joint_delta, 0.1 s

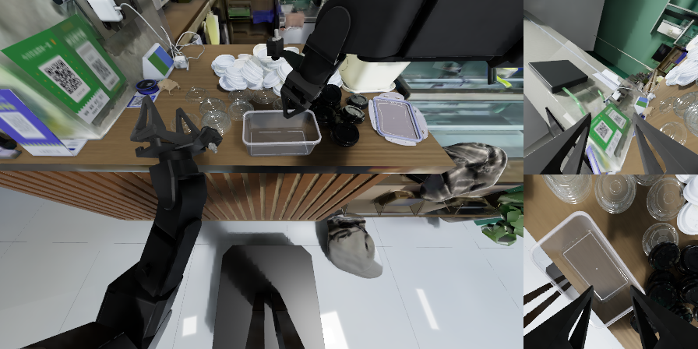R joints -97 31 98 -108 -95 -20 67, 547 -51 103, 18 23 -96, 83 -56 3, 54. L joints -5 -14 -17 130 -69 9 -35, 471 214 157, 85 23 46, 52 -38 -77, 60. Torso joints 15. Base. Camera 219 27 338, 50 1 -87, 0 -100 -1

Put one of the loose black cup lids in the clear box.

R507500494537480449500509 L500500500500500500500501 B500500500
